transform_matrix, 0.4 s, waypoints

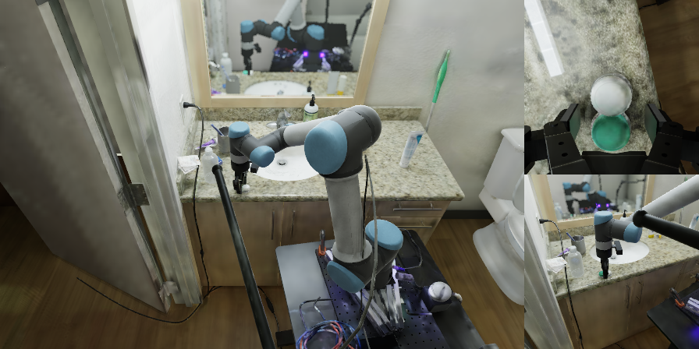R 411 412 23, 1 0 -100, -91 40 0, 55. Camera -574 487 1015, 72 -12 -69, -16 -99 1
matrix: -0.404 -0.915 0.005 0.411 -0.915 0.404 0.000 0.412 -0.002 -0.005 -1.000 0.023; gripper: 0.055

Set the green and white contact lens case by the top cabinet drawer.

matrix: -0.403 -0.915 0.006 0.411 -0.915 0.403 0.000 0.412 -0.003 -0.005 -1.000 0.022; gripper: 0.011
